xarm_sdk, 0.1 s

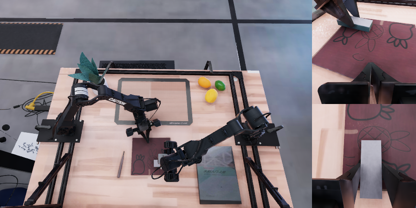R -159 -31 29, -1 45 -89, 100 2 1, 33. L -47 53 18, -78 -30 -56, -35 94 -3, 0. Camera -311 10 1001, 43 0 -90, 2 -100 1
right.set_servo_cartesian([-159.0, -31.2, 29.4, 179.7, -26.6, 91.5])
right.set_gripper_position(352)
left.set_servo_cartesian([-47.0, 52.6, 17.5, -177.3, -56.2, -162.0])
left.set_gripper_position(0)

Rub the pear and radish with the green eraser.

right.set_servo_cartesian([-159.4, -20.7, 29.4, 180.1, -26.1, 91.4])
right.set_gripper_position(0)
left.set_servo_cartesian([-46.5, 55.4, 11.4, -178.1, -55.9, -161.2])
